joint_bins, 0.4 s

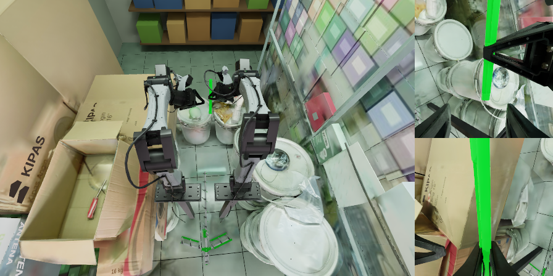R joints -1 97 86 -56 -46 -1, 379 -22 371, 29 71 -65, 29 -71 -65, 9. L joints 5 87 81 -64 46 5, 330 41 389, 29 -70 -65, -27 -71 65, 53. Camera -188 13 994, 49 -2 -87, -2 -100 1

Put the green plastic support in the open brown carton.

128 129 129 127 127 127 0 128 129 128 128 128 128 137
